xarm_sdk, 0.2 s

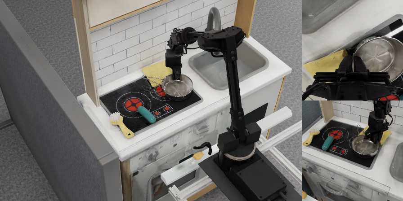R 350 -47 96, 0 0 -100, -86 51 0, 5. Camera -501 575 1108, 58 -36 -73, -53 -85 0
arm.set_servo_cartesian([349.6, -47.1, 95.9, 179.9, -0.1, -120.5])
arm.set_gripper_position(81)

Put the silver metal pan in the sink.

arm.set_servo_cartesian([351.7, -49.7, 124.4, 180.1, 0.1, -121.0])
arm.set_gripper_position(0)
